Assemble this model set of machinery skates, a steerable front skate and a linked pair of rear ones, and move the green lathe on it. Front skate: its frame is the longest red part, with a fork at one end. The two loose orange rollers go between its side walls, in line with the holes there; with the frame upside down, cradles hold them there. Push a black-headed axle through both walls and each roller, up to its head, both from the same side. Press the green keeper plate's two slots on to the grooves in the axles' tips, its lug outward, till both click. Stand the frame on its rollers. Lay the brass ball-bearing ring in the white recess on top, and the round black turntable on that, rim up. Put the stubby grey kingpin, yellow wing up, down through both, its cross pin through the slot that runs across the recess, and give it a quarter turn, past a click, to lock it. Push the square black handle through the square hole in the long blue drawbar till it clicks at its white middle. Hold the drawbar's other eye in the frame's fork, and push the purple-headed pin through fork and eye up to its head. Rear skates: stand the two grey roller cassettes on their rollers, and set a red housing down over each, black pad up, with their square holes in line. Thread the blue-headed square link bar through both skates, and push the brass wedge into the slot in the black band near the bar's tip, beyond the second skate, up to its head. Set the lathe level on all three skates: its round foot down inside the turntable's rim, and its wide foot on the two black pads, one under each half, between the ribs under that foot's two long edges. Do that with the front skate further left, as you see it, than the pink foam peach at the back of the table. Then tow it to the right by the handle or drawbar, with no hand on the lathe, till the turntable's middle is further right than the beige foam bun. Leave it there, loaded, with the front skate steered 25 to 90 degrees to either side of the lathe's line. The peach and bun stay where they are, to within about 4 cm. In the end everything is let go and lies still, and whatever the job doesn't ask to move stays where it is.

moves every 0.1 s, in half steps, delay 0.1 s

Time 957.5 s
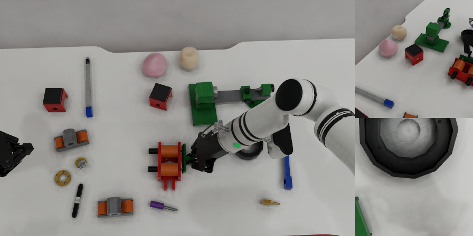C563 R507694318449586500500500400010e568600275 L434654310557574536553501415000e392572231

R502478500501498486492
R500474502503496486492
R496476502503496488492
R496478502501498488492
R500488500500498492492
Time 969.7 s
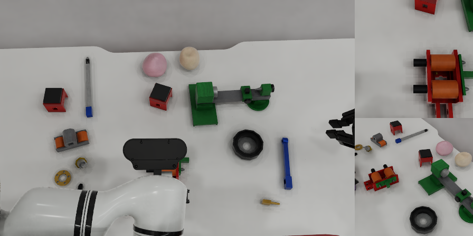C563 R572654320439574527540500592017e624585245 L495686300499594535600501500037e444597270

L501528518
L501530514
L501530514
L502518508498500498500
L502514506
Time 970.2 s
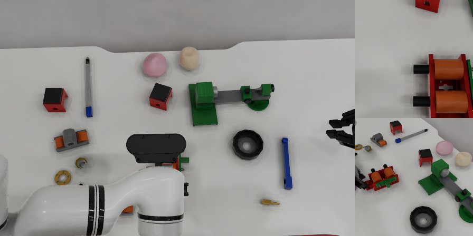C563 R572654320439574527540500592017e624585245 L495692303500594535600500500037e446598269

L500516504
L500516504
L502510502
L500510502
L502512504
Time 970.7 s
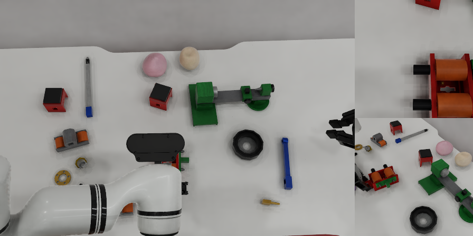C563 R572654320439574527540500592017e624585245 L495695304500594534600500501037e446598269

L502512502
L502508502500500500491
L502504500500500500491
L500502500500500500466
L502500500500500500471
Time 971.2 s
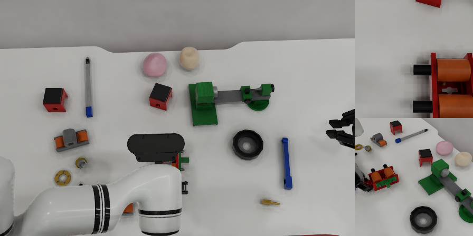C563 R572654320439574527540500592017e624585245 L495697305500594534600500501027e447599269

L502500500500500500476
L500500500500500500476
L500500500500500500476
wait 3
R488498495494510508540 L500484500
R476494493487518515540 L502468500
R464492492483522521532 L506456502505496488490
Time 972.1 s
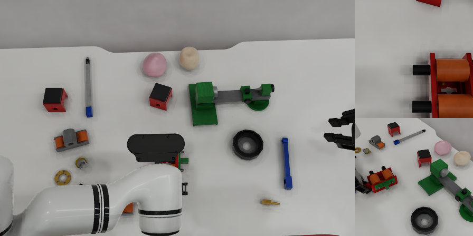C563 R571654319437573527546506589048e623586244 L495695304499594533600501501025e444598268

R460492494481524523512 L508452504507492474490
R460494492481524525500 L504456502505490466490
R460494492481522525500 L504456504506488464490
R462492492479522525500 L508456504506488462490
R460490492479522525500 L508454502506488462490
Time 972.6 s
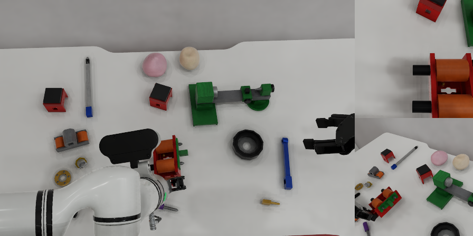C563 R562652317429565529558530576060e622589241 L497686304519591538597476508025e430597265

R460494492479522525500 L508454502506488462490
R460494490479520525500 L508454502504488462490
R460494490477518525500 L508454502502488462490
R460494490475518525500 L508452504502490462490
R462494492475518525500 L508452504502490462490
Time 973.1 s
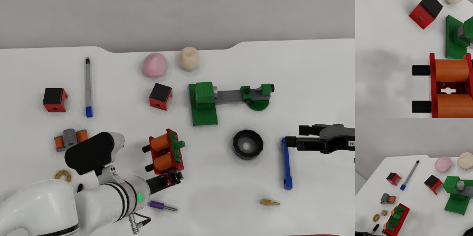C563 R553650315422554530561557555060e620594238 L499675303543580542583446517025e414596252

R462494490477518525500 L508452502502490460490
R460494490475516525500 L510452502500492460490
R460494490475516525500 L508452502500492460490
R462494492475516525500 L506452504500492462490e475484469
R462494490473514525500 L508452502498492462490
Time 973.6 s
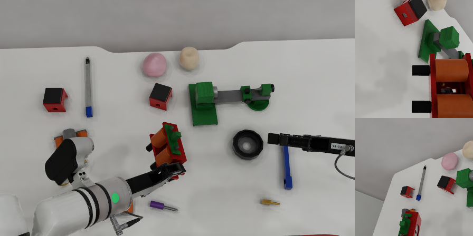C563 R544649313416544532553579531060e616598236 L501665303564562546558422524025e405593241

R460492492473512525500 L510452500498494460490
R462494492473512525500 L510452498498496460490
R462494490473512527500 L506452500498498462490
R462496490471512527500 L508450500498498462490
R462494490471510527500 L510448500498498460490
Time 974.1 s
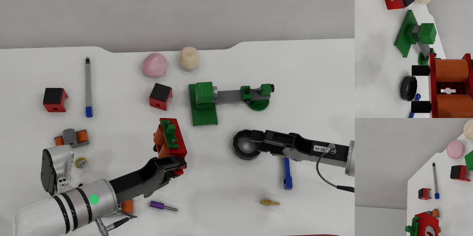C563 R535647311411532532535593505060e612602234 L502655302579539547528409530025e402589239

R462494490471510525500 L512448499496500460490
R462494490471510525500 L512450501496502462490
R460496492471508525500 L512452501497502466490
R476498497483504515500 L508470500501502480490
R478498497485502513500 L506484500502500492490
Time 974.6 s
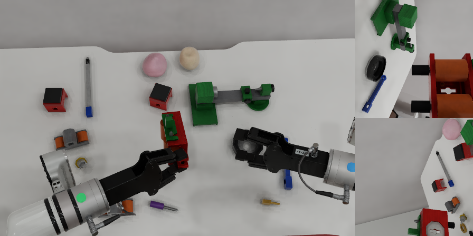C563 R526646309408521533515597479060e607607233 L504645302587517546500406535025e404591242

R476496499483504517500 L504490500
R474496499483502517500 L506488500
R482498499488502509500e496502508 L506488502e501508486
R486498501494500504500 L504488502e501508486
R486500503 L502494500
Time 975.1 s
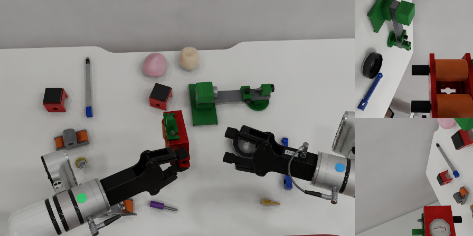C563 R521646308407515533504594467060e604609234 L504644302587515546498406534025e404592241

R486500507498500502500 L502496500
R484500505 L502496500
R484502503
R490500502
R494500502
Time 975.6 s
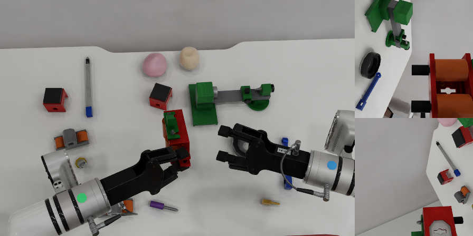C563 R519646309407515533503594466060e603609235 L505644302587515546498406534025e405592240

hold
hold
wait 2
R485506511498502502500
R471510523
R456512534
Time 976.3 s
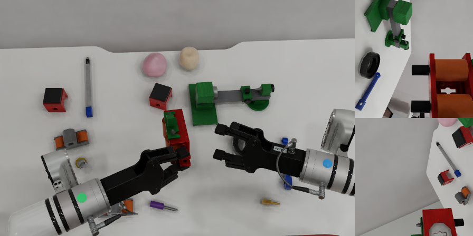C563 R517647311407515533503594465060e602610237 L505643302587514546497406534025e405592240

R454514536
R467510527
R473508521
R473508519
R473504515
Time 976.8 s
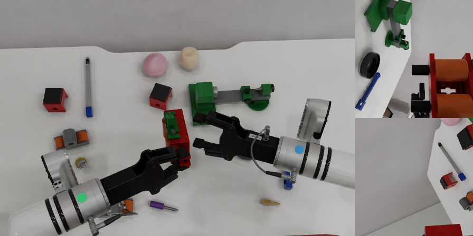C563 R507650318407515533502594465060e595612245 L505643302587514546497406534025e405592240

R484502509
R486502507
R486504507
R486502507
R492500506
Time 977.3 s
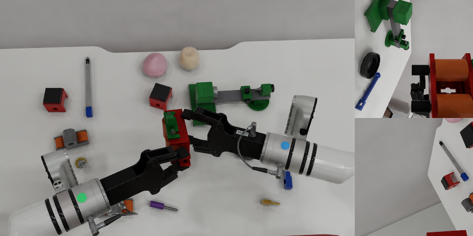C563 R503650320407515533502594465060e592612247 L505643302587514546498406534025e405592240

R492500506
R488502505
R488502505
R496500504500502498495
R500500504500502498495e510496502
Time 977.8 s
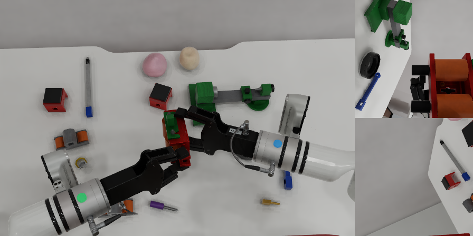C563 R500651321407515533502594465059e590612248 L505643302587514546498406534025e405592240

R502500500500500500460e512494505
R504502500500500500460
R504500500500500500460
R502500500500500500460
R502500500500500500460
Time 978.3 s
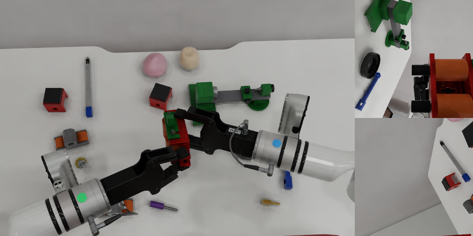C563 R500651321407515534502594465051e592612249 L505644302587514546498406534025e405592240

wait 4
L500500500500500500514
L500500500500500500509
L500500500500500500508
R496496500 L498504500
R496496500 L498504500
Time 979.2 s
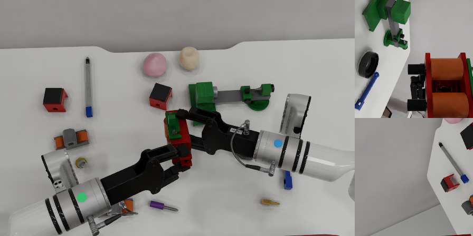C563 R501651321407516534503594465051e592612249 L505643302587514546497406533034e404592240

R498496500
R498496500 L486500491
R498496500 L473498485
L457498478500502502500
L451498478502502504500
L449502486511502517500
L452506492521504525500e477472473
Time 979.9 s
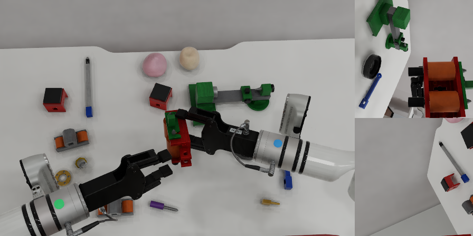C563 R501651321407515534503594465051e592612249 L496642299587515546500405531034e400587237

R498512498509494488490 L454506500525506529500e479472479
R496524496515490477490 L454510502525506531500
R496534496519488469490 L454510506525508529500
R496534496521486469490 L454510508525510529500
R498534496523486469490 L454510510525510529500
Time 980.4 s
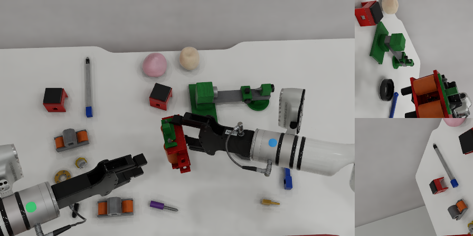C563 R500657320408528529523595478051e594609252 L483644299585528545528404507034e395579234

R498532498523486467490 L456510510525510529500
R498530496523486467490 L456510510523512529500
R498528498523486469490 L454510510523512531500
R500530498523486469490 L453510512525512531500
R500528500523486467490 L456510510523514529500
